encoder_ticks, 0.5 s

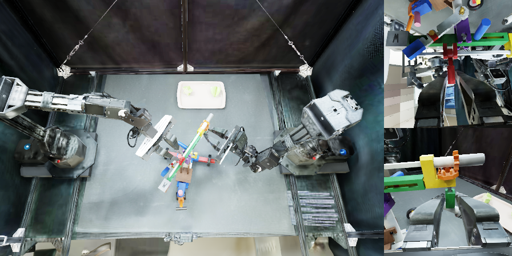R joints 22 11 57 59 -81 -20, 35 -76 167, 56 83 3, 82 -56 3, 16. L joints -1 -8 21 -32 40 -129, -86 21 252, -36 -62 -70, 83 -56 7, 12. Camera -319 -5 974, 41 -2 -91, -2 -100 2
2300,2171,2694,2716,1131,1821,16,2040,1961,2283,1688,2502,586,12

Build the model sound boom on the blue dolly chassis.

2302,2197,2688,2708,1097,1810,0,2040,1961,2283,1688,2502,586,0
